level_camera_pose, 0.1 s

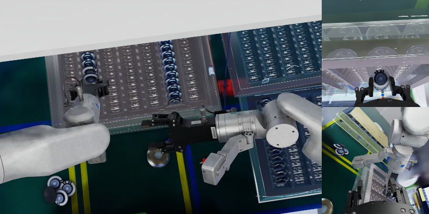R -17 827 125, -97 24 -7, -23 -72 65, 53. L -173 945 271, -10 80 60, -99 0 -16, 32. Camera 1021, 0 98 22, 100 0 0
R496707281403524493477428565053 L457736318490580560401500484032

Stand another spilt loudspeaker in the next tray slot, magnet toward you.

L457732318492587548401500484032
